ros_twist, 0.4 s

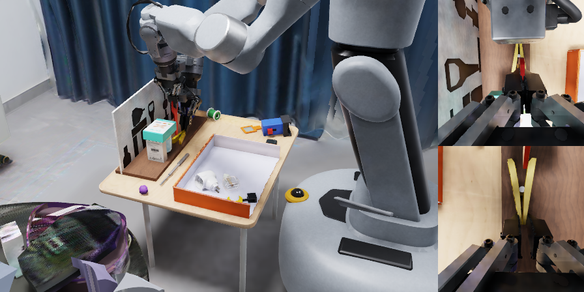R 536 -82 24, -4 44 -90, 100 0 -4, 10. L 537 -29 139, 1 -27 -96, -100 -3 -1, 4. Camera -54 1102 756, 32 -80 -51, -93 -36 -1

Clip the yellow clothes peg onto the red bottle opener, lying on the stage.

right_twist: {linear: {x: -0.001, y: 0.000, z: -0.001}, angular: {x: 0.00, y: 0.00, z: 0.00}}
right_gripper: {position: 0.000}
left_twist: {linear: {x: -0.006, y: 0.007, z: -0.014}, angular: {x: 0.00, y: 0.02, z: 0.00}}
left_gripper: {position: 0.000}
